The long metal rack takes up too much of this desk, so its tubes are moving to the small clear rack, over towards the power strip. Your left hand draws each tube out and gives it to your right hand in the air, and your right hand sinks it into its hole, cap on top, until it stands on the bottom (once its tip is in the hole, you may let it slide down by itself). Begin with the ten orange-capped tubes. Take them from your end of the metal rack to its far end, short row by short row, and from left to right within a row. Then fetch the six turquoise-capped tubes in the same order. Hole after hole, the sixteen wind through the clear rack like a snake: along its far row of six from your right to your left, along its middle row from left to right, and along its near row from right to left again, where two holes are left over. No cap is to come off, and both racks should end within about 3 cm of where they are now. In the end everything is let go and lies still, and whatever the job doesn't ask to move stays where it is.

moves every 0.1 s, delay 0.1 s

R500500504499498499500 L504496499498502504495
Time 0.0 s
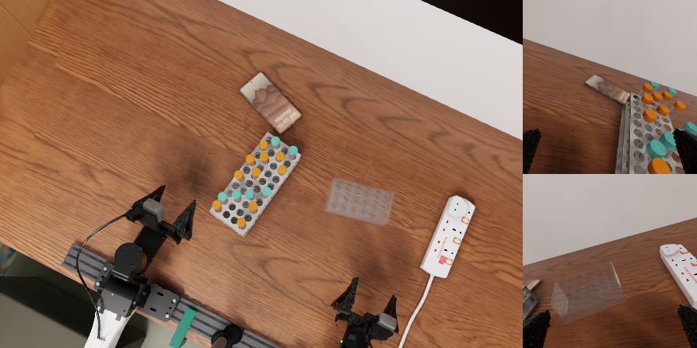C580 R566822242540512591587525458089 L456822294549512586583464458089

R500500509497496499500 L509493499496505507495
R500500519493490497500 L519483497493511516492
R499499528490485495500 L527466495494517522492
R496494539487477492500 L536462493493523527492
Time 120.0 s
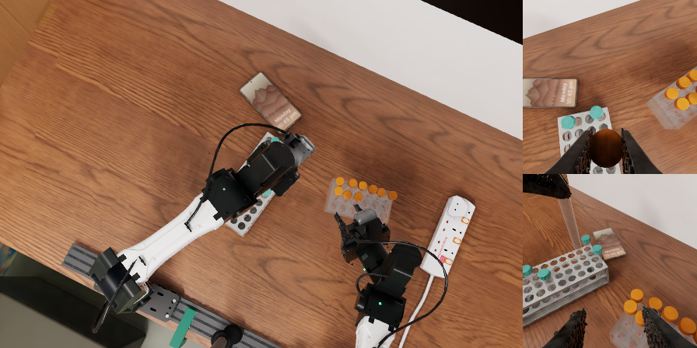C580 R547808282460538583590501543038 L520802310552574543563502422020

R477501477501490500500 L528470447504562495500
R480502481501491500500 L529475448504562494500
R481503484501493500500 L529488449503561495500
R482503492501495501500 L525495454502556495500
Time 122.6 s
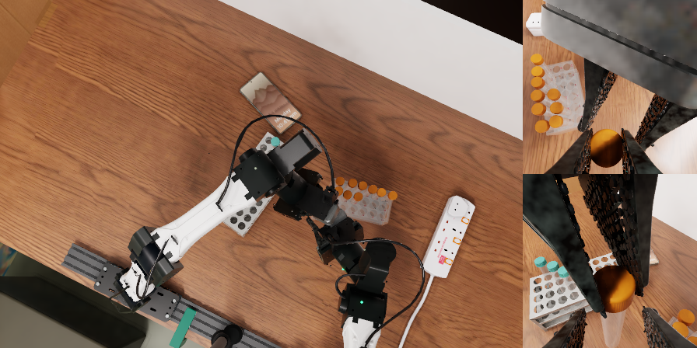C580 R533809282449537577584501555037 L535800281559573466452498412020

R500501498499500500492
R500501498499500500492
R500501499500500500492
R500500499500500500492
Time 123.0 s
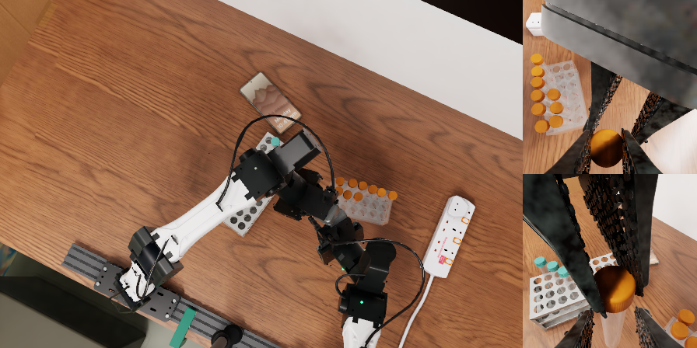C580 R533809281449537577584501555026 L535800281559573466452497412020

R500501499500500500492
R500500499500500500492
R500501499500500500492
R500500499500500500493
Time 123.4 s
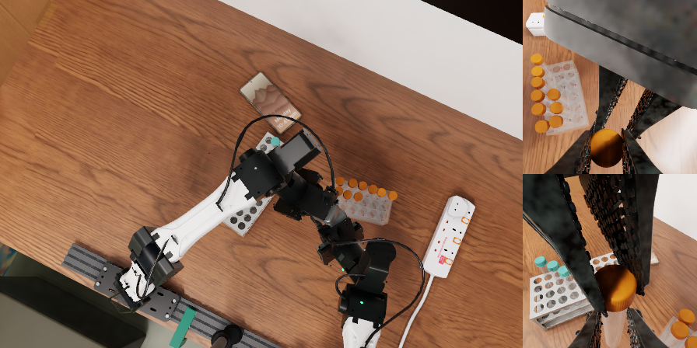C580 R533809281449537577584501555015 L535800281559573466452497412020

R500500499500500500494
R500500499500500500495
R500500500500500500495
R500500500500500500506
hold
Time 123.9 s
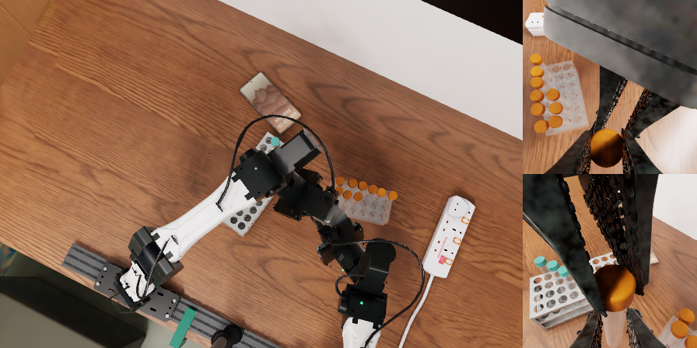C580 R533809281449537578584501555015 L535800281559573466452497412020

hold
hold
L499500500501500500514
L499500500501500500513
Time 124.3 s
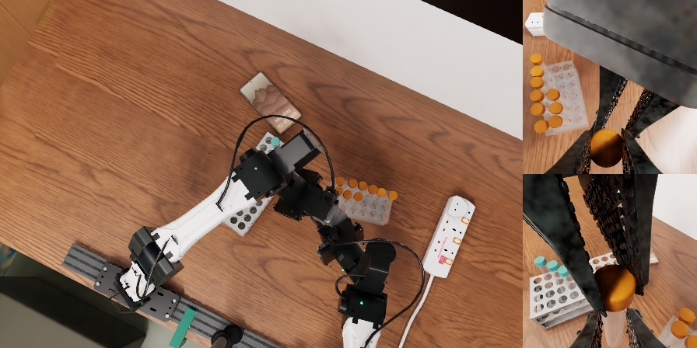C580 R533809281449537578584501555015 L535800281559573466452497412023

L500500500500500500507
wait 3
R502499499 L496497501
R504498498 L493495503
R514495500501502499500 L482492506500496499500
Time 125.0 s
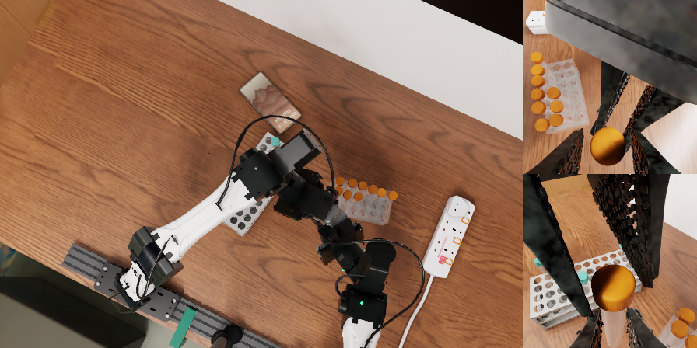C580 R533809281449538577584501555015 L534801281558574466453497412033

R524491502503504499500 L473488512501492498500
R539490510504510498500 L459487515501482497500
R547489516505514498500 L452486514501473496500
R556491523505519497500 L441495512499463498500
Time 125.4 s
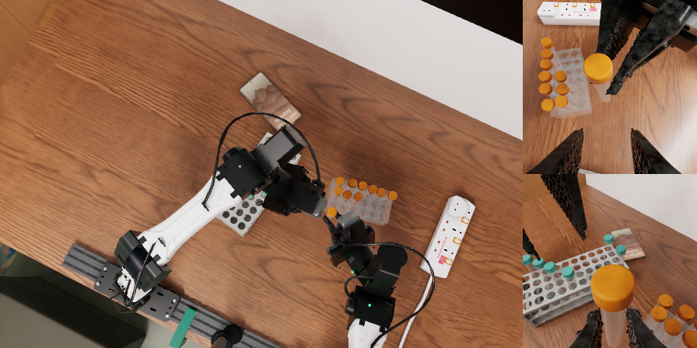C580 R541809281455537581588501548015 L527800285563573474462499408033

R563495526503522498500 L434506513497455499500
R561508524500523500500 L428526516494449500500
R557518520498522501500 L426541519493445500500
R540528515497517502500 L429555520492446501500
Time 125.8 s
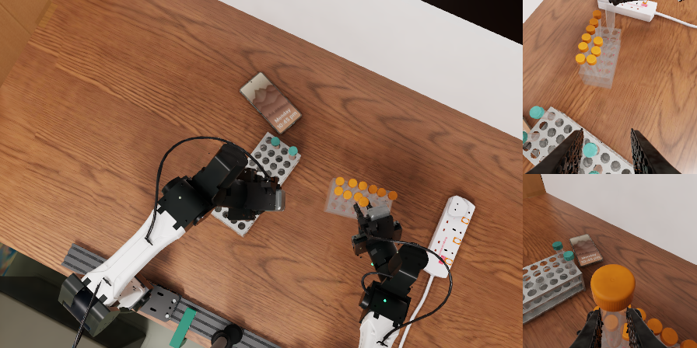C580 R558809287474534590596496529015 L507801289573568505504504400033

R527535510496513502500 L433562520492448501500
R514540506496508503500 L445562517494457501500
R508542505495506503500 L453559515495464501500
R504537506496504502500 L468546511496475501500
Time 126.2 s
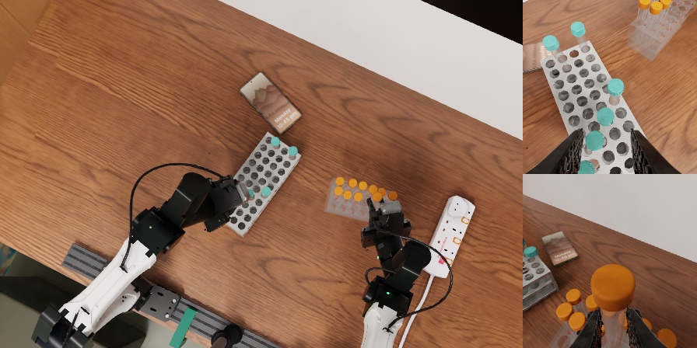C580 R566818290484534592598496519015 L489819293565568535548500412033

R503531507497503502500 L477536507497483502500
R503520507498502501500 L486520504499490501500
R502511508499501501500 L489512503500494501500
R501506507 L492506502500496501500
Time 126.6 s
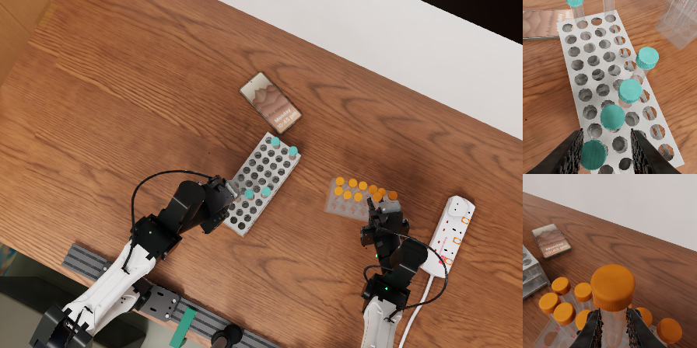C580 R567825292486535592599497516015 L484828294559569542560497420033

R501505506 L492505502500496501500
R500504505 L492505501500496501500
R500504505 L492505501500496501500
R500504505 L494504501
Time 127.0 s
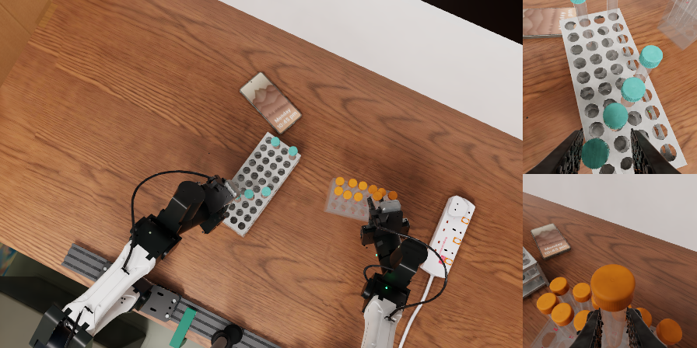C580 R567825292486535593599496516015 L483829295558569543561497421033

R500504505 L496502501
R501502504 L498501501
R501499503
R502497503
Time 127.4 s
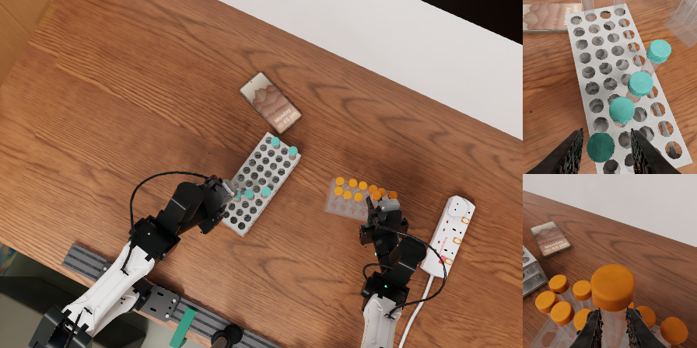C580 R567827292486536592599498516015 L482830295557570544563498422033

R501497503
R502496503
R501497502
R500498501
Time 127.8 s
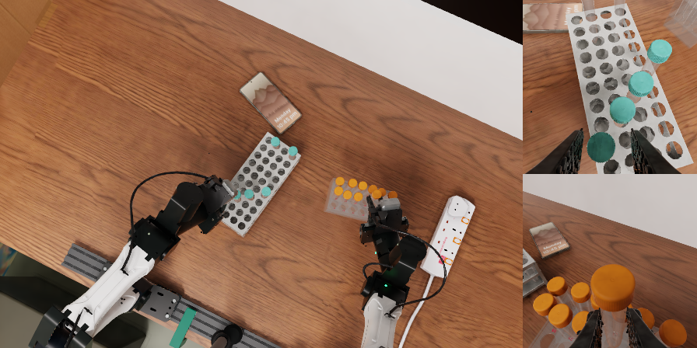C580 R567826293486536592599498516015 L482830295557570544563498422033

hold
hold
R500502500 L500503500
R500504501 L499506500499500501500
R500510501498500500500 L499512500496500503500
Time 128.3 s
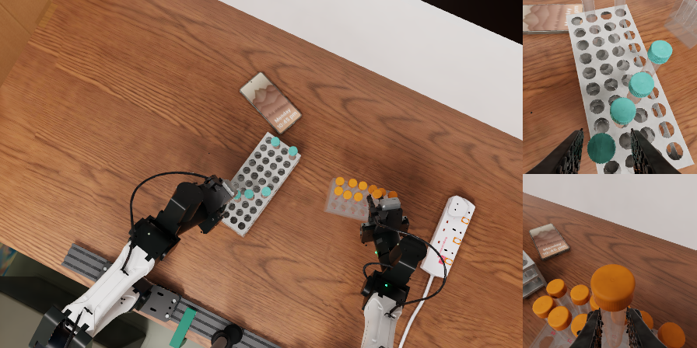C580 R567826293486535593599497516015 L482830295557569544563498422033

R499514501497499501500 L499516501495500504500
R499516501497499501500 L499518501495500505500
R500516501 L499515500496501504500
R499512500498498500500 L500510500498501503500
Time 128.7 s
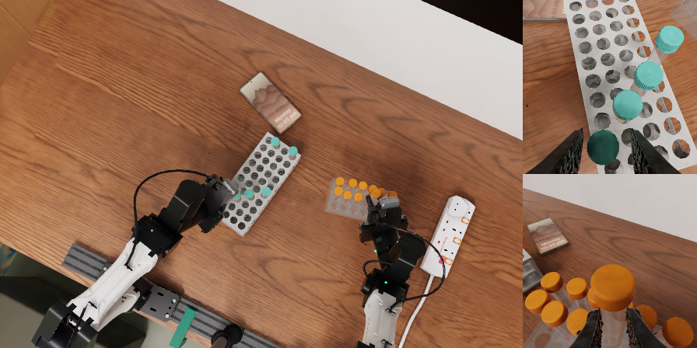C580 R568830294486537592599499516015 L481834295554573542564497423033

R499511499 L500507500
R498507498 L500505500
R498504498 L500505499
R498502498 L500505499
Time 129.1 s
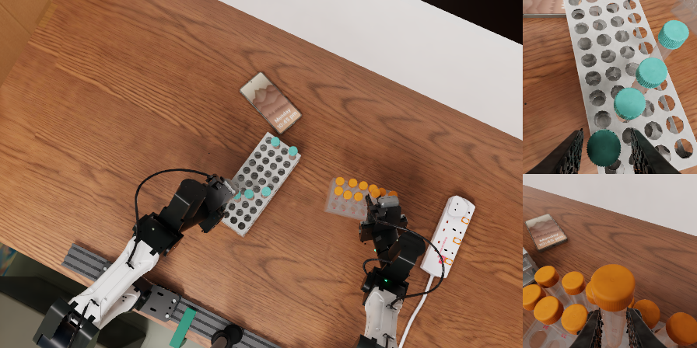C580 R568833294485539591599500516015 L481835295554574541564497423033

R498502498 L500505499
R499502498 L501504499
R498502498 L501502499
R499502498
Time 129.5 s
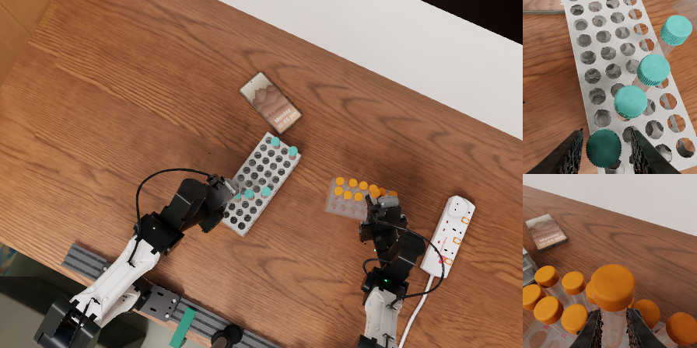C580 R568833294485539591599500516015 L481836295553574541564497423033

R499502498
R499502498
R499502499
R500502499
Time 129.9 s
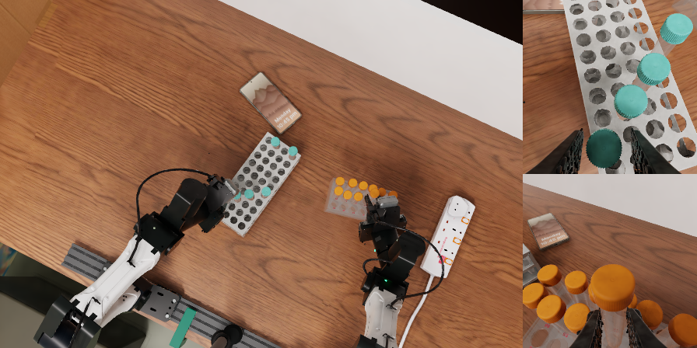C580 R567833294484539591598499518015 L481836295553575541563497423033

hold
hold
R500501499499501500524 L500500500500500499495
R500501500500501500524 L500500500500500499495
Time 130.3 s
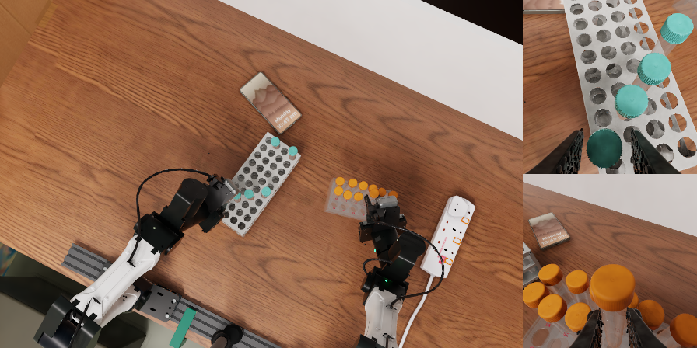C580 R567833294484539591598499518020 L481836295553575541564497423031

R501500500500501500513 L500500500500500500492
L500500500500500500492
L500500500500500500492
L500500500500500500492
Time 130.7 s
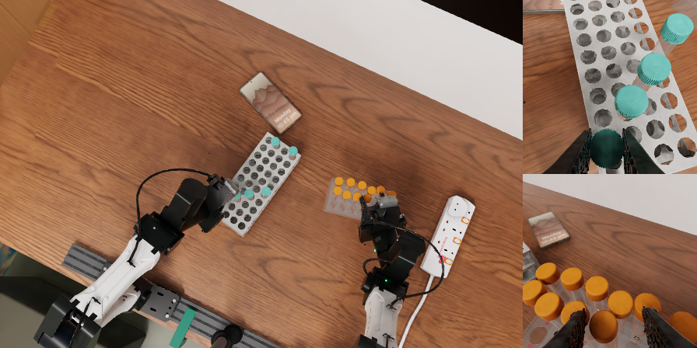C580 R567833294484539591598499518037 L481836295553575541564497423021

L500500500500500500492
L500500500500500500495
L500500500500500500495
R502492502501501499500 L503488503501500498506
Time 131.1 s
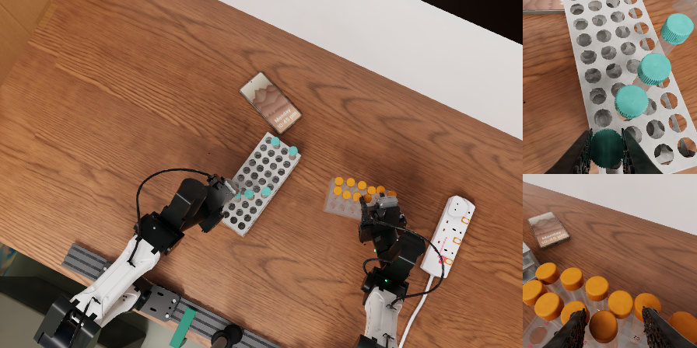C580 R567833294484539591598499518037 L481836295553575541564497423020

R503483504502500499500 L506476507503500497500
R501472502 L507462507504500497500
R499459502503499499500 L508449507505500496500
R494447498504497498500 L507437507506500495500
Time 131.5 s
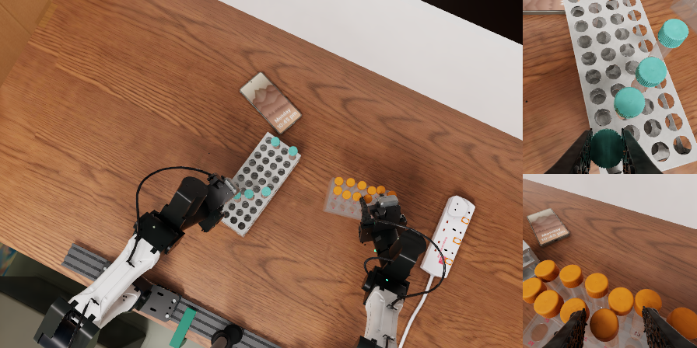C580 R567833293484542589598501517037 L481833295552576540564497423020

R491440496505496498500 L506431506506500495500
R484442492506493498500 L504430504505500496500
R479444489506490498500 L503433502504500496500
R472454486506487498500 L503438501504500497500
